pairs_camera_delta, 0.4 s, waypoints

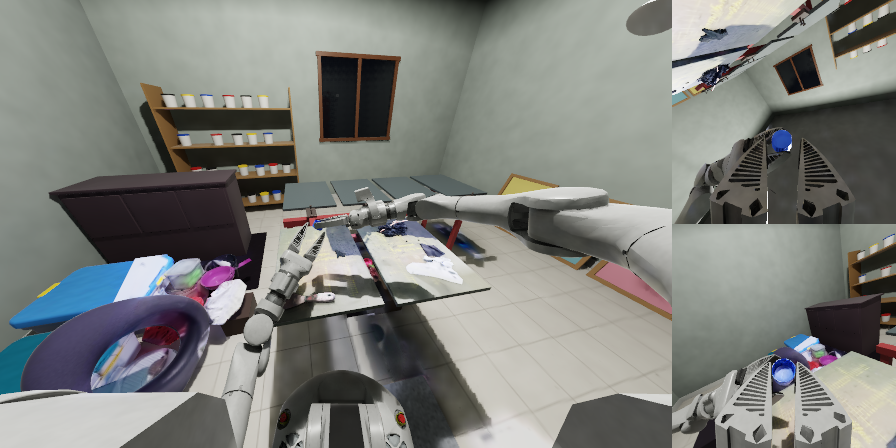R -59 -1 689, -97 17 19, 15 -22 96, 41. L -78 25 678, 38 -76 54, -87 -49 -8, 59. Base. Camera 590, 0 -86 -50

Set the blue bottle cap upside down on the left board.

R: position x=+0 y=+0 z=+0 rotation rx=+0.1 ry=+0.4 rz=-0.3 grip=-7 | L: position x=+7 y=-9 z=+8 rotation rx=-0.1 ry=+0.0 rz=+0.1 grip=-1 | base forward=-1 left=-1 turn_left=+0.1
